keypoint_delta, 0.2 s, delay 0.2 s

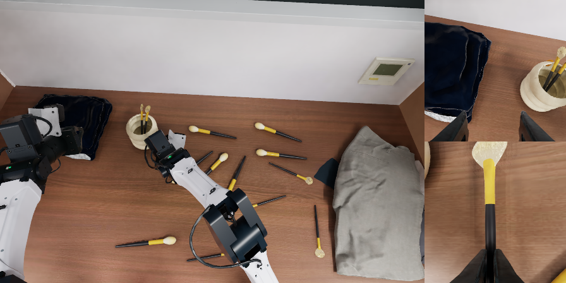R -119 863 389, -11 88 47, 98 18 -9, 6. L -373 663 382, 3 62 79, 99 -14 7, 39. Camera 903, 2 88 47, 100 -2 0

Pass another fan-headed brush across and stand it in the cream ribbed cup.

R535439484444483487429484504 L532519474569473485557512500
